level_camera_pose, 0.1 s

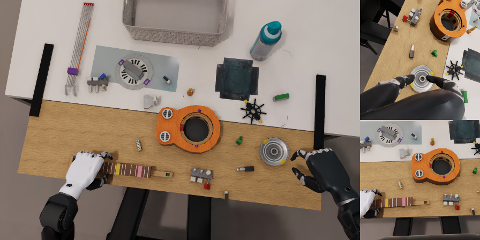R 310 864 55, -52 85 14, -18 -26 95, 19, tips -16 97 167, -16 141 177, -33 104 137, -39 104 115, -53 104 115. L -219 981 51, 60 80 -6, 28 -14 95, 45, tips 42 102 149, 42 170 146, 50 116 106, 63 116 91, 86 113 82. Camera 1038, 0 98 20, 100 0 0
R577716264448585514482474595019t500500500i500500500m500500500r500500500l500500500 L445745263560580494528486595045t500500500i500500500m500500500r500500500l500500500

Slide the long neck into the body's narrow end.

R577716264449585514482474595024t500501500 L445745263560580494527487595050t500501500i500499500
